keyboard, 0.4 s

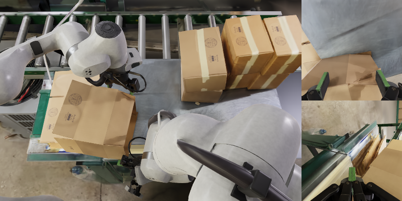R -124 967 195, -74 64 19, -61 -77 22, 0. L -118 817 451, -1 100 -1, 95 1 -32, 90. Camera 958, 0 89 45, 100 0 0

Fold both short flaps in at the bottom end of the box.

R> x1
